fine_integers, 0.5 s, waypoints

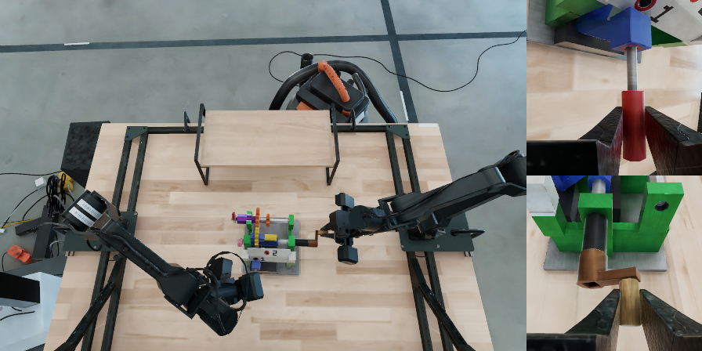R -29 -164 99, 4 71 -70, 100 -5 0, 13. L -179 37 109, 24 -66 -71, 8 -71 70, 15. Camera -295 -10 1042, 43 2 -90, 0 -100 -2
-2855,-16385,9926,-18067,-17205,-7525,1325,-17928,3700,10942,23638,2107,2497,1481

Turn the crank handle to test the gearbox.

-2912,-16312,9956,-18024,-17225,-7463,344,-17023,3713,10719,23611,2096,2496,0
